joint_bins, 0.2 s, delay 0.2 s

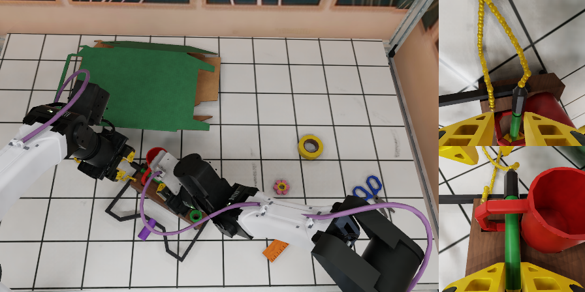R joints 53 106 55 10 -3 -5, 292 68 69, 44 62 -65, 83 -55 4, 11. L joints -16 100 72 -50 17 -76, 329 158 96, 11 -33 -94, 83 -49 27, 23. Camera 1 -4 859, 44 -5 -90, -3 -100 5

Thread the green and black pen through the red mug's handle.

127 122 121 129 128 128 0 128 128 128 128 128 128 60
